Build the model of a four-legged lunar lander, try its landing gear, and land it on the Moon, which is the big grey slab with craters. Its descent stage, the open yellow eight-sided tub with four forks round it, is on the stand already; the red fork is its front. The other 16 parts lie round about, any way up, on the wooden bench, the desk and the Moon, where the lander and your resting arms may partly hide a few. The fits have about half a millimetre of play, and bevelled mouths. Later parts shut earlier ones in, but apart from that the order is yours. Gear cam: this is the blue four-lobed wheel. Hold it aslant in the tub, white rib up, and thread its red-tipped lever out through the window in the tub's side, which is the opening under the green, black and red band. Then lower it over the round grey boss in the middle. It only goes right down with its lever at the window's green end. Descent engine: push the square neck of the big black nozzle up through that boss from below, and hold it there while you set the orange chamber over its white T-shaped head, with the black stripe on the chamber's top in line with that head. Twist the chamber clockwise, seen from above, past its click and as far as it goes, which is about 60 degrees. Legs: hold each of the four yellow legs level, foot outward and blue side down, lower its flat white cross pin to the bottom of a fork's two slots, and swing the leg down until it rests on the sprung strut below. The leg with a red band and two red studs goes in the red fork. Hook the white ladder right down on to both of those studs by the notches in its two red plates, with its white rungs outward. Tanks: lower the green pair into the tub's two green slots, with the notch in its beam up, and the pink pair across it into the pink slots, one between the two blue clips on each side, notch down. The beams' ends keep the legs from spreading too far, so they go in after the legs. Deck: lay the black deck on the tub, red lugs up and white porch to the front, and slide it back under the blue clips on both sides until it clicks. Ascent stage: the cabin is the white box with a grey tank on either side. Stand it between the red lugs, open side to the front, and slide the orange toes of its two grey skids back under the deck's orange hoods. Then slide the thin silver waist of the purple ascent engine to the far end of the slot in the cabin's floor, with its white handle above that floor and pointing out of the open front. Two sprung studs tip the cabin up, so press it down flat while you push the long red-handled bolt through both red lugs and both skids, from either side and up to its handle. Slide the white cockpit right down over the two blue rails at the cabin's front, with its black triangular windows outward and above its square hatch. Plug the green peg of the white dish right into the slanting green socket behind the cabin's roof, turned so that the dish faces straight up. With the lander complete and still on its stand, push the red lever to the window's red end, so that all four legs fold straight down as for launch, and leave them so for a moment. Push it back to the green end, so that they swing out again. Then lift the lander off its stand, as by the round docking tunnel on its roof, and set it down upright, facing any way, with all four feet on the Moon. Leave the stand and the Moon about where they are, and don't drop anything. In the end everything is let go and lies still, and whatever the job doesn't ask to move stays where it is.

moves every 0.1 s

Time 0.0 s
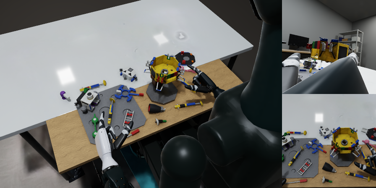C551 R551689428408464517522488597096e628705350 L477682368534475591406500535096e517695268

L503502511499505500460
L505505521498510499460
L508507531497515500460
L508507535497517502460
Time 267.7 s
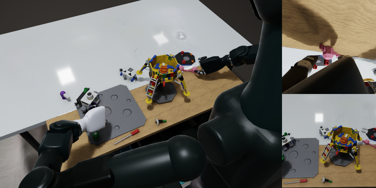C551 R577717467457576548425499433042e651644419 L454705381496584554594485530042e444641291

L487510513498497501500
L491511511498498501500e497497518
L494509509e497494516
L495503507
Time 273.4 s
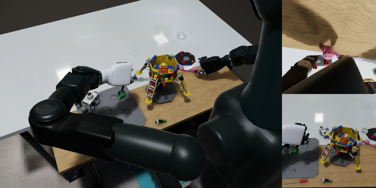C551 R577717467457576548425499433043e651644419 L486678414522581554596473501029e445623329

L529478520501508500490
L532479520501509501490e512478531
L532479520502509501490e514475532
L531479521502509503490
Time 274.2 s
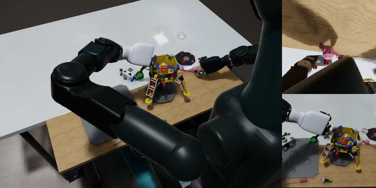C551 R577717467457576548425499433043e651644419 L508667427529582549596477482029e456612350

L532483521502509504490
L534486522502509505490
L535490522502508506490
L534494519501508506490e534483529
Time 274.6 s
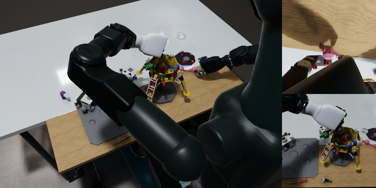C551 R577717467457576548425499433043e651644419 L520663435529583547594483472029e467607361

L534500518502508505490e536485528
L530503518503507506490
L526505514502506505490
L517510508501504502490
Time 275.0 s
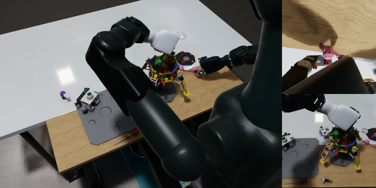C551 R577717467457576548425499433043e651644419 L531664441528584547593489464029e477605370

L509513504501503501490
L504515502e511500507
L502514501e510498506
L500511500499501503490
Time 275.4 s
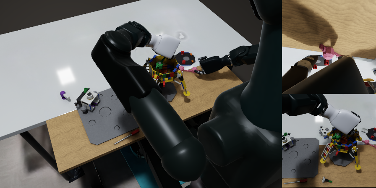C551 R577717467457576548425499433043e651644419 L531670442527584547593490463029e481606372

L503505500
L503504500
L502506500
L501507500
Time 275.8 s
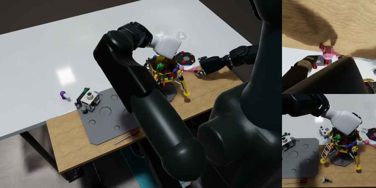C551 R577717467457576548425499433043e651644419 L532672442528584547592491462029e482607373

L500507500
L499504500
hold
hold
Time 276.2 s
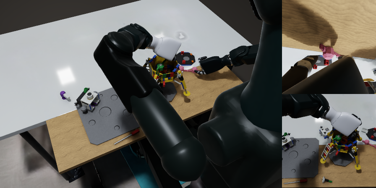C551 R577717467457576548425499433043e651644419 L532673442528584546592490462029e482608373

hold
L499503500499499501490
L499505500497498501490
L499507499496497501490
L500506499496497500490
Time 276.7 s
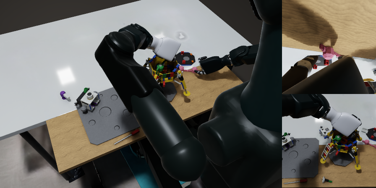C551 R577717467457576548425499433043e651644419 L532675442525586545593491465029e483608374

L499504500497498500490
L500502500e505497502
Le504496502
hold
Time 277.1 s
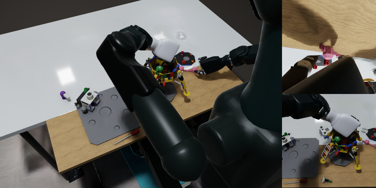C551 R577717467457576548425499433043e651644419 L531677442524587543594491467029e484608374

L502497500
L502497500
hold
hold
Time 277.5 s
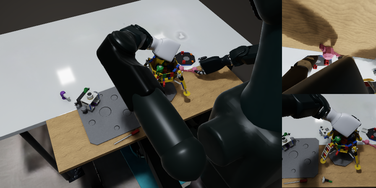C551 R577717467457576548425499433043e651644419 L531676442524587543594490467029e484608374

hold
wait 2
L501499501502501500490
L502498501504502501490
L501499501503501501490
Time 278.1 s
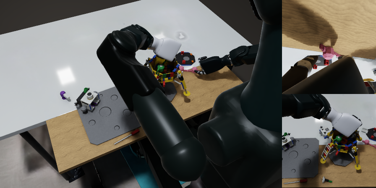C551 R577717467457576548425499433043e651644419 L533675442526586545593491465029e484607374

hold
L498501501
L498501501
L498501501
hold
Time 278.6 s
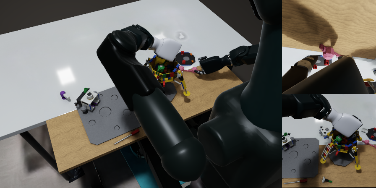C551 R577717467457576548425499433043e651644419 L533675442525586545593491465029e484607374

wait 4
L500503499499501501490
L499506499
L500505498
L501505498
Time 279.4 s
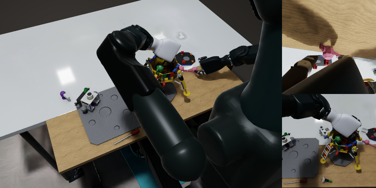C551 R577717467457576548425499433043e651644419 L532676442524586545593493465029e484608374

L502505499
L502507499
L501508499
L501508499
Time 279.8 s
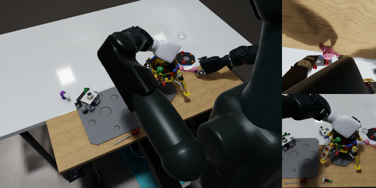C551 R577717467457576548425499433043e651644419 L532678443524586545593492465029e484609375

L500509499e505501503
L501509498e505501503
L500509498
L500505498
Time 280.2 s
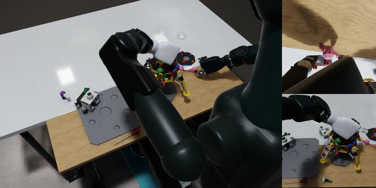C551 R577717467457576548425499433043e651644419 L532680442524586545593492465029e485610375

L500504497
L500503497
L500503498
L500503498
L500503498
L500503498
L500503498
L500502498
L500502499
hold
L501499501499500500526
L502496502500500499526
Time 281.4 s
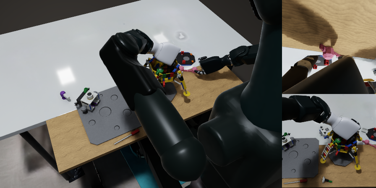C551 R577717467457576548425499433043e651644419 L532681442524586545593492464034e486610375

L502496501500500499519
L502495502501500499506
L502495503
L502495503
L501493501
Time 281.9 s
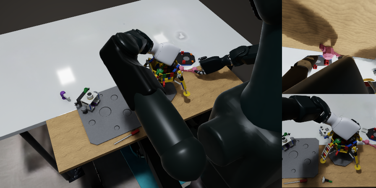C551 R577717467457576548425499433043e651644419 L532681442524586545593492464042e485610375

L500491499
L499488496
L496483496
L495478495
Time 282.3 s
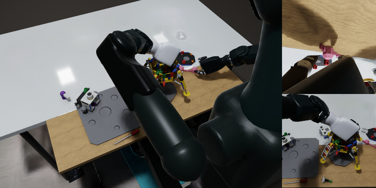C551 R577717467457576548425499433043e651644419 L531679439525586544593491464042e484607374

L495475494
L497481497
L499488501
L500494503
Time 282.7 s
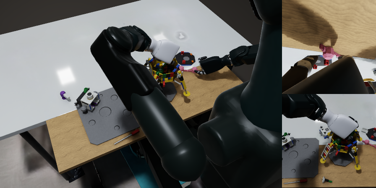C551 R577717467457576548425499433043e651644419 L530674437525586544593492464042e481602372

L501496503
L501496503
L501496502
L501497502
L500498502
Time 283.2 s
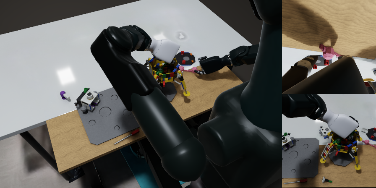C551 R577717467457576548425499433043e651645419 L530673437525586545593492464042e481602372

hold
hold
R499503502
R497507504500499500500
R495509504
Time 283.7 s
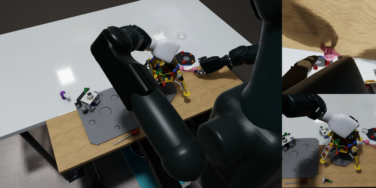C551 R577718468457576548425500433043e650646420 L530673438525586545593492464042e481602372

R494509503
R495507501
R496506501e497513497
R496506502e497514496
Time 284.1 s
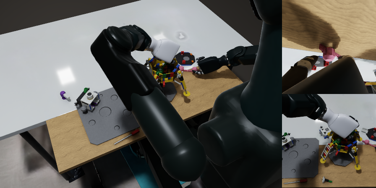C551 R575719470455575548426499433043e647649420 L530673438525586545593492464042e481602372

R498510501
R499513499
R497509501
R497505501
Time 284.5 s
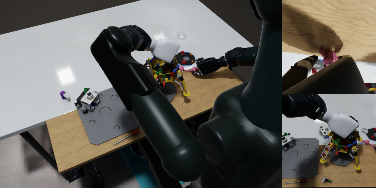C551 R575723471456576548426499433043e646652419 L530673438525586545593492464042e481602372

R498503500
hold
hold
R499500499500499500460
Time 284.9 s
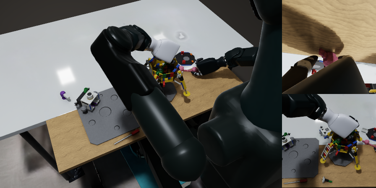C551 R574723471457577547426499433043e645652419 L530673438525586545593492464042e481602372

R499500499500499500460
R499500499500500500480
R500500500500500500479
R500500500500500500479
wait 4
R500489500 L497490498500499493496
R500477500 L493480497499499486500
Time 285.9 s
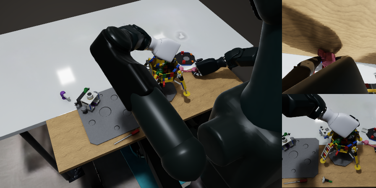C551 R573722469456577546427498432027e646651419 L531670437530585544592486464042e480603371

R500466498496502506490 L489475497500498482500
R500458501492506512490 L486477498501497482500
R502462498490506513490 L489480497501497481500
R502468496490506513490 L489481499501496481500
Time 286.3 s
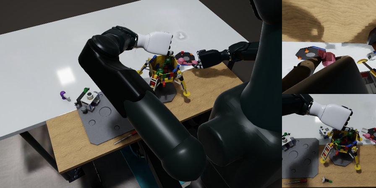C551 R571707468446574541425479438027e651646419 L528660436549574546587463466042e472606366

R501472494490506513490 L488483499502495481500
R500475492489505512490 L488484498502494481500e476526482
R498476491488505512490 L489485498502493482500e477528481
R497476491488505513490 L490485498503493481500
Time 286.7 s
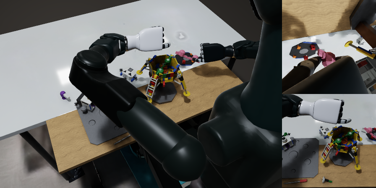C551 R569697465435568534427456448027e656645417 L524651437562558553577443471042e465614361

R496477490487504513490 L494487499503493482500
R496478489487504512490 L497487499502492482500
R494478490487504512490 L499488499502492483500e487529484
R493477490487504513490e508505493 L500489499503492483500e489533483
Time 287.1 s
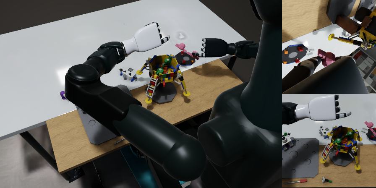C551 R566687461425560526435435462027e658646415 L523644437568539562564427475042e460623355

R493478490487503513490 L499490499503490483500
R493480488486503512490 L499492499502489483500
R492482486486502511490 L500492499502489484500
R491479486486501512490 L502494501502488485500e499539486
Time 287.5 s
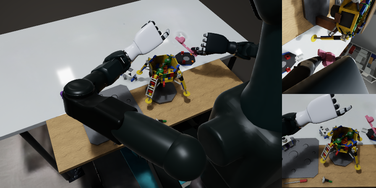C551 R562678457415550519447418478027e660648413 L523639438564522574551416481042e458633351

R491478487486501512490 L505497505502488486500e506545490
R490478488486502512490 L506499508502488485500
R489478487486501512490 L512506512501493491500
R489478487486500513490 L515509514500498497500
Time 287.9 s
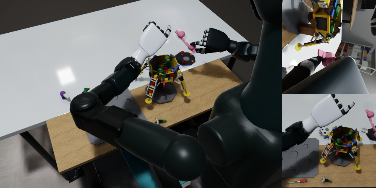C551 R558668453408538512462408496027e661649412 L526639442557512581540410485042e461645350

R488479486486500513490 L509505511e514520506
R487479486486500512490 L503501505e509521499
R487479485486499512490
R487479485486498513490 L498504500
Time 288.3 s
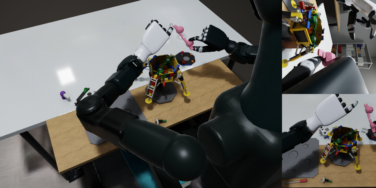C551 R553659448403523506478403514027e660652411 L527639444557511582540410484042e464650351

R486480485485498512490 L500504500
R485482485485498512490 L501503500e505513497
R490488489492498508490 L501502500e506516496
R490492490493498506490
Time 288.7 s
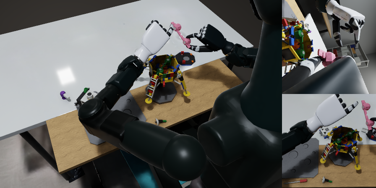C551 R549654443401511501490405528027e657656411 L528639444557511582540410484042e465653350

R490492491492499507490 L499502500
R489490490492498507490
R491493491493498506490
R493493494495499505490e493513496 Le505511498
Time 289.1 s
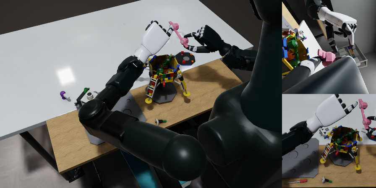C551 R546650440400503498497407536027e655660411 L527639444556511582541410484042e465654350

R494494495495499504490 Le505511498
R494497494495499504490
R494498494495499503490
R495496495495499503490
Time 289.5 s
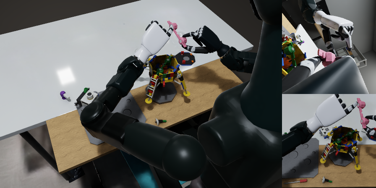C551 R544649438400498497501409541027e653663410 L527640444556511582540410484042e466656350

R496495496496499503490
R498497498
Re498506497 Le503505499
Re499505497 Le503505499
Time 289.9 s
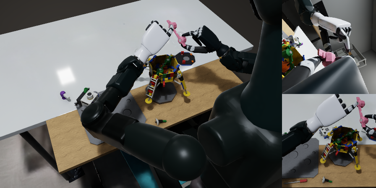C551 R543648438400496497502410544027e652664410 L527640444556511582541410484042e467657349

hold
hold
hold
hold
hold
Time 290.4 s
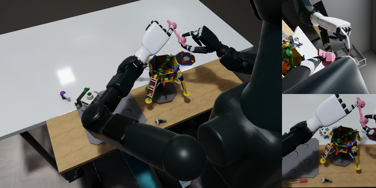C551 R543648438400496497503410544027e652665409 L527639444556511582540410484042e467657349

hold
L504500504500500502500
L507500508500500504500
L509498511500499505500
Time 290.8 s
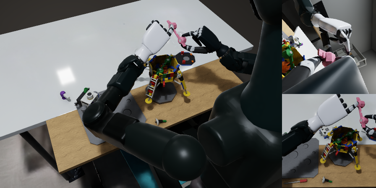C551 R543648438400496497503410544027e652665409 L528640446555513583543411485042e468657351

L510496510501499505500
L508496506501500503500
L506498505
L504499506
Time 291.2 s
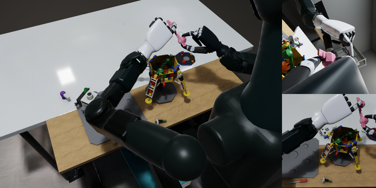C551 R543648438400496497503410544027e652665409 L530640449554515583546412486042e469656353

L505499506
L506498506
L506498505e508503506
L506498504e508504505
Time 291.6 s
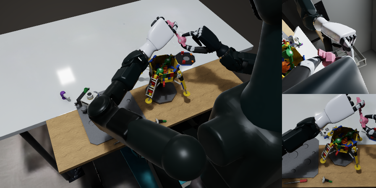C551 R543648438400496497503410544027e652665409 L532641451553516583547413486042e472656355

L504497502
L502499500
hold
hold
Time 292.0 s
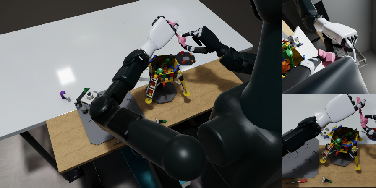C551 R543648438400496497503410544027e652665409 L533640452554515583547413485042e473656356

L500499500501500500460
L500499500500500500460
L500499500500500500478
L500499500500500500478
L500499500500500500478
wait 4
R500500500500500500527
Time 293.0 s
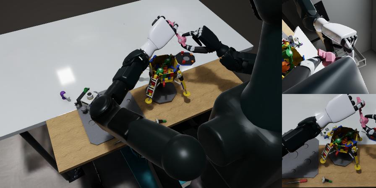C551 R543648438400496497503410544027e652665409 L533640452554515583547413485027e473656356

R500500500500500500527
R500500500500500500521
R500500500500500500505
hold
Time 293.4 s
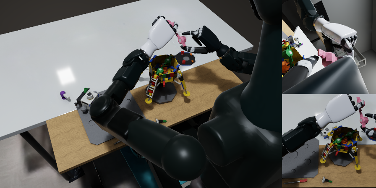C551 R543648438400496497503410544041e652665409 L533640452554515583547413485027e473656356

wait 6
R503500500
R507499500
R512500500
R516499502
R514500503
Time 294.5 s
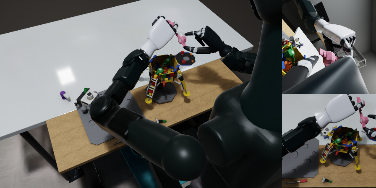C551 R546648437400496497502410544041e655664408 L533640452554515583547413485027e473656356

R512500502
R511500501
R510500501
R510500502
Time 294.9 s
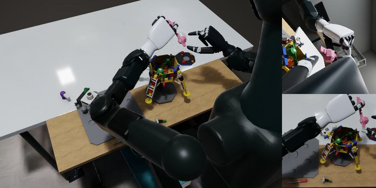C551 R550648438400496497502410544041e658663407 L533640452554515583547413485027e473656356

R510500502
R510500502
R507500501
R504500501
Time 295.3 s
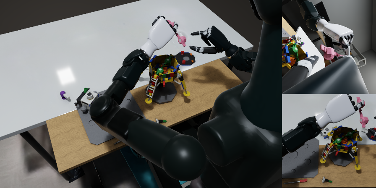C551 R552648438400496497502410544041e660662406 L533640452554515583547413485027e473656356

R502499501
R502498501
R502498501
R501498501
R501500500
